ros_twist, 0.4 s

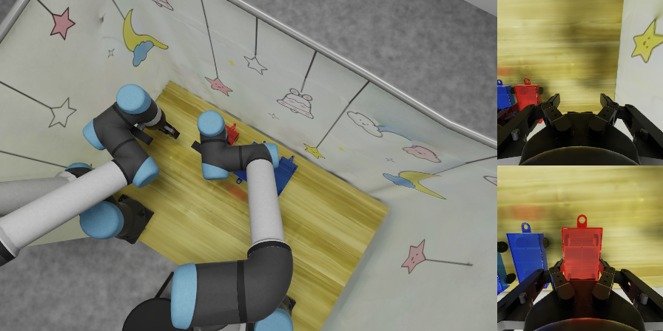R 415 149 72, 0 0 -100, 4 100 0, 69. L 352 332 162, 0 0 -100, 4 100 0, 84. Camera 263 -78 1202, 12 9 -99, 51 -86 -1

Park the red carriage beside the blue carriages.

right_twist: {linear: {x: 0.010, y: 0.000, z: -0.039}, angular: {x: 0.00, y: 0.00, z: 0.00}}
right_gripper: {position: 0.055}
left_twist: {linear: {x: 0.000, y: 0.000, z: 0.000}, angular: {x: 0.00, y: 0.00, z: 0.00}}
left_gripper: {position: 0.085}
